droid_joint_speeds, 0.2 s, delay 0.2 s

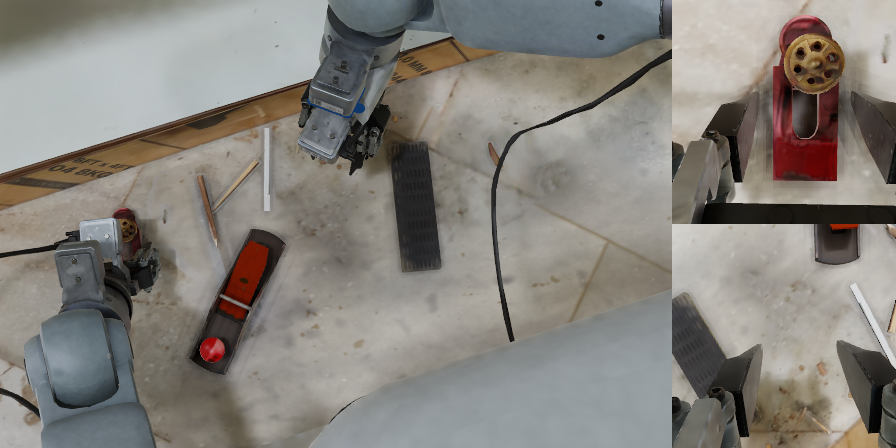R joints -6 63 -63 78 -4 1 -66, 347 -22 136, -28 23 -93, 66 75 -1, 45. L joints 83 -81 -33 -89 6 37 16, 348 251 17, 49 -9 -87, -18 -98 0, 53. Camera 115 49 1191, 15 -5 -99, -30 -95 0

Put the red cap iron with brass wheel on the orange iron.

[0.00, 0.00, 0.00, 0.00, 0.00, 0.00, 0.00, 0.55, 0.01, 0.17, 0.17, 0.00, -0.31, 0.01, -0.22, 0.49]
